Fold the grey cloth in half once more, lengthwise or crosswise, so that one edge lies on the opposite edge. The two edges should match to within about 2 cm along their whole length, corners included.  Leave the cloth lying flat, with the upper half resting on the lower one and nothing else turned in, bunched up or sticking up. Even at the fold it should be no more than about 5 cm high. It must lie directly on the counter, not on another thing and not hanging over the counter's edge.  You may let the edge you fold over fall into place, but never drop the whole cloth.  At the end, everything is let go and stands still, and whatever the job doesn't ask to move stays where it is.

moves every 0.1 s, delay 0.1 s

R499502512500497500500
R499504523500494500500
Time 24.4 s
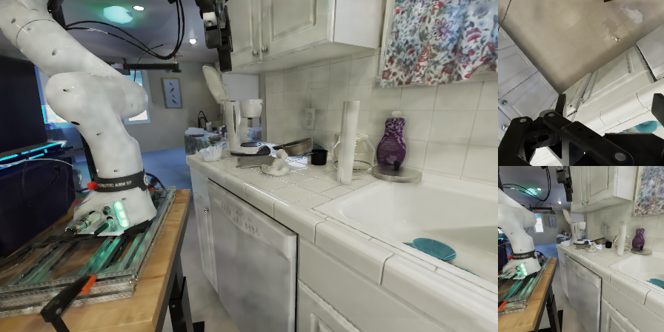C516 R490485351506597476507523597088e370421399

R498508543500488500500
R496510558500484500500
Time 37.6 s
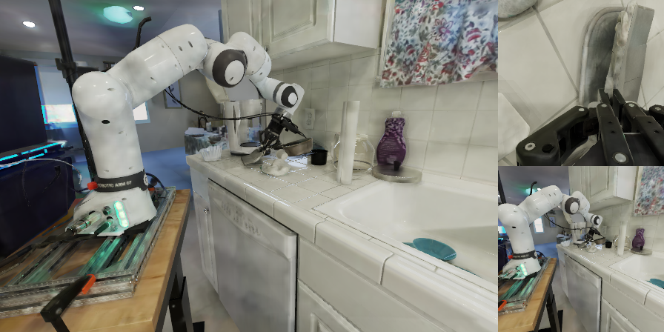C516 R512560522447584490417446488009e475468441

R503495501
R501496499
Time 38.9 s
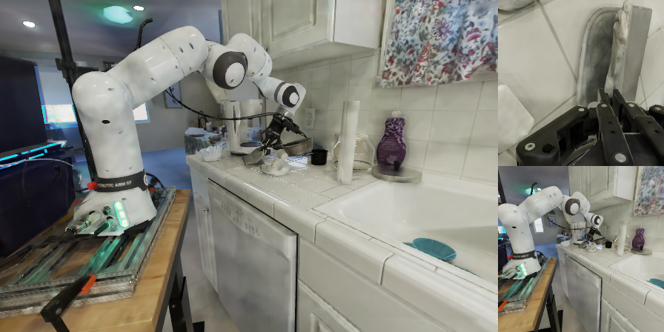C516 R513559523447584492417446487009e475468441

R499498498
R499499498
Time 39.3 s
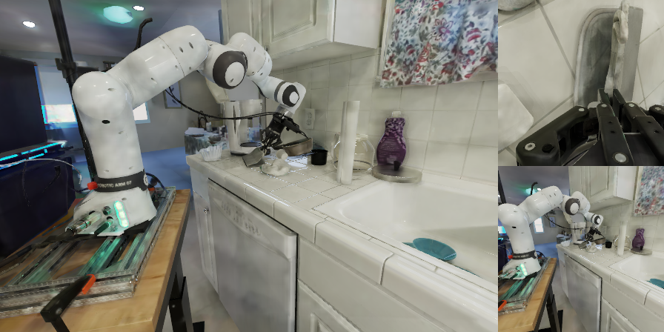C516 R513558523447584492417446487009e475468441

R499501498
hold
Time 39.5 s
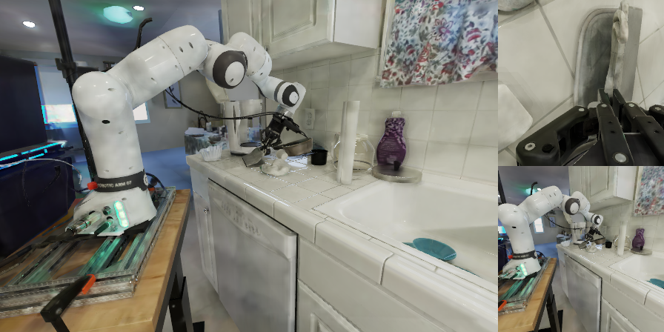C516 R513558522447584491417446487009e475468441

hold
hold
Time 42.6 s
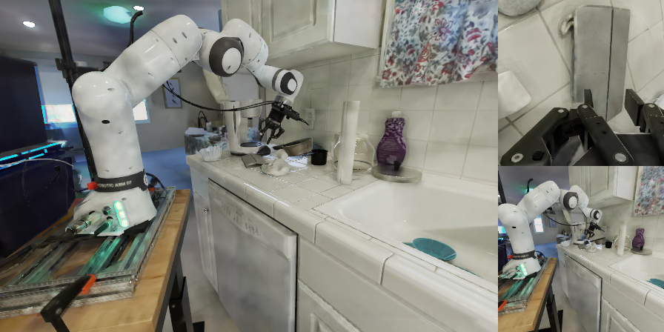C516 R515547523453588492413452487040e473460439

R501499500
hold
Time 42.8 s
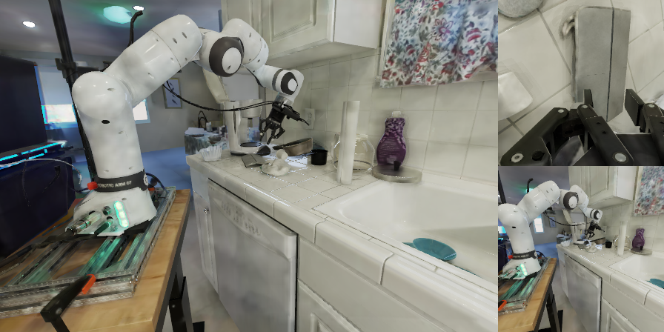C516 R516547522453588492413452487040e473460439

hold
hold
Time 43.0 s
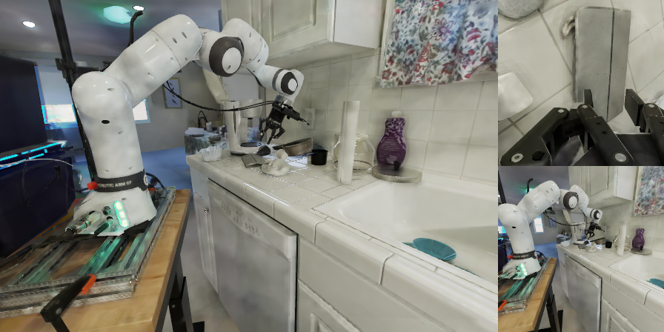C516 R516547522453588492413453487040e473460439

hold
hold
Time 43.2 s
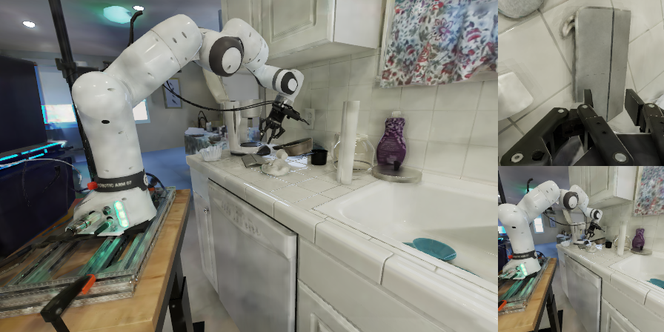C516 R516547522453588492413453487040e473460439

hold
hold
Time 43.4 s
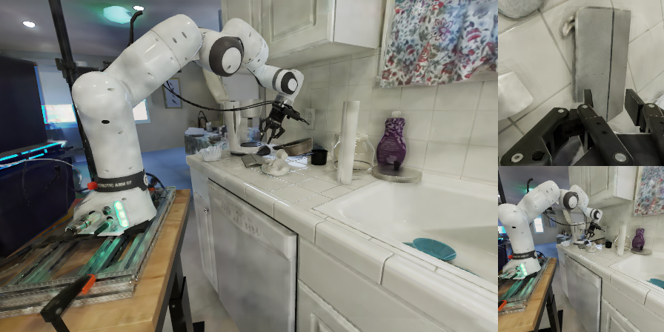C516 R516547522453588492413453487040e473460439

hold
hold
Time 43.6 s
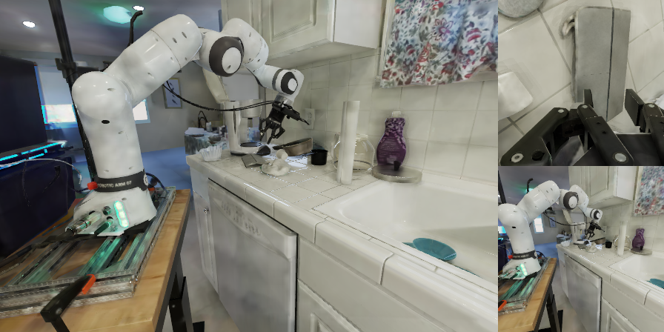C516 R516547523453588492413453487040e473460439

hold
hold
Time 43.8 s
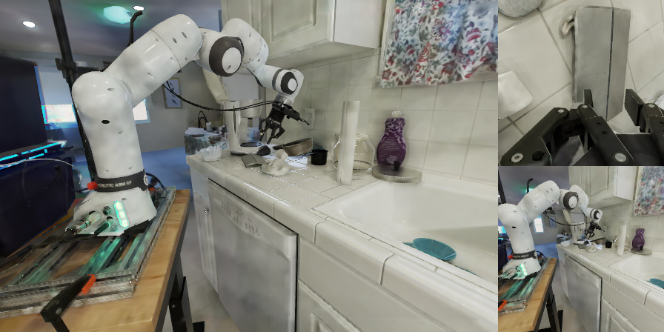C516 R515547523453588492413453487040e473460439

hold
hold
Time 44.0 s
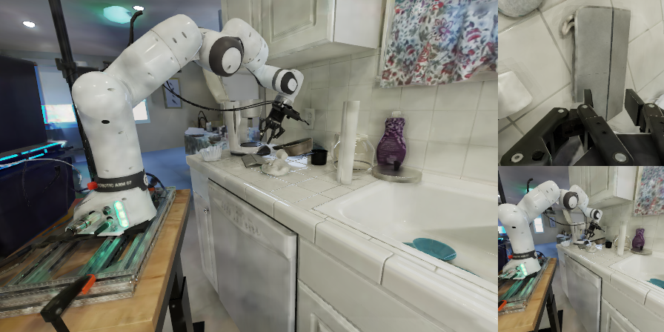C516 R515547523453588492413453487040e473460439

done
